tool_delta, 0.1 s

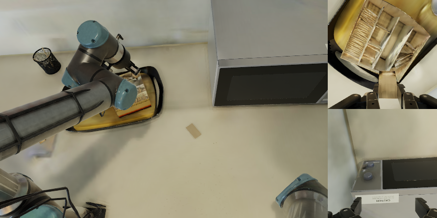R 480 446 332, 3 88 47, -100 -1 9, 87. L -203 712 579, 13 93 34, -74 -14 66, 34. Camera 876, -10 87 48, 99 11 0

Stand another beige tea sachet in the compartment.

R500500500500500500501 L509498520500500500466
